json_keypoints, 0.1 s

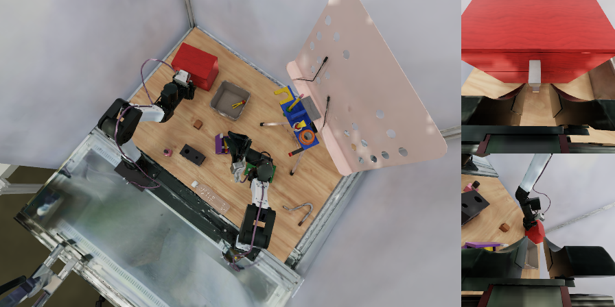R 328 10 228, -20 97 10, 49 2 87, 34. L 467 355 52, 93 18 -33, 20 -98 1, 50. Camera 170 -107 1087, 13 8 -99, 60 -80 1
{"right": {"points": [352.7, -106.6, 216.5, 315.0, 9.8, 204.6, 341.3, 10.7, 251.4]}, "left": {"points": [356.0, 333.4, 91.7, 473.9, 321.0, 52.4, 460.3, 389.4, 51.7]}}

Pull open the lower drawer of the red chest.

{"right": {"points": [352.8, -106.6, 216.6, 315.1, 9.9, 204.8, 341.4, 10.8, 251.5]}, "left": {"points": [359.2, 334.1, 89.1, 477.2, 322.5, 49.3, 462.9, 391.2, 48.8]}}
